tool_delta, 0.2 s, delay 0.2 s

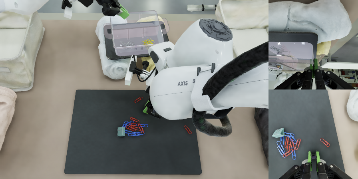R 49 682 403, -34 94 7, 20 0 98, 12. L -27 565 669, 63 77 4, -12 4 99, 3. Camera 701, 1 82 57, 100 -1 0

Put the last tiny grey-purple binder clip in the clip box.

R515507472501500499488 L500500500500500500497
